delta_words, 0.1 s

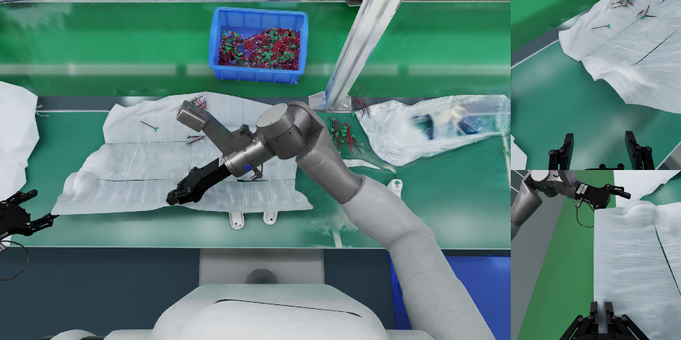R -171 676 90, -84 34 -43, -5 74 67, 9. L -477 751 85, 44 70 57, 79 0 -61, 64. Camera 854, -1 98 21, 100 1 0

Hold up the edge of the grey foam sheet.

R right 1 up 23 away 40 tipnear 9 cw 1 tipright 1 close 9 L tipaway 0 close 1
